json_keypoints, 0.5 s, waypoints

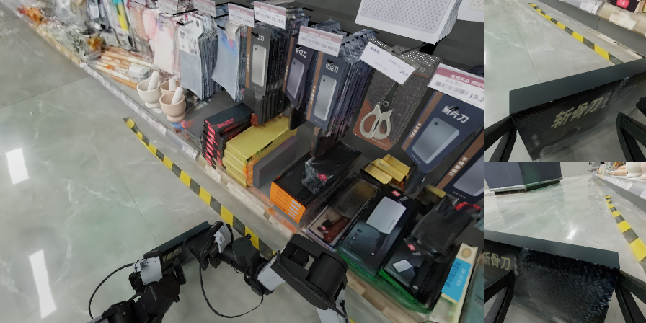R 319 58 105, 60 79 -12, 79 -61 -12, 98. L 246 180 115, 91 7 -40, 11 -99 7, 97. Camera -77 -56 886, 68 -4 -73, -8 -100 -2
{"right": {"points": [247.4, -36.9, 119.7, 272.4, 94.3, 112.1, 365.2, 22.5, 97.7]}, "left": {"points": [136.3, 170.9, 163.0, 252.2, 121.6, 118.8, 239.4, 237.5, 110.6]}}

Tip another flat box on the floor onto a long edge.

{"right": {"points": [218.8, -40.5, 129.1, 232.4, 92.6, 128.8, 331.8, 29.9, 116.3]}, "left": {"points": [123.9, 153.0, 173.0, 241.0, 97.1, 142.6, 231.3, 210.1, 118.5]}}
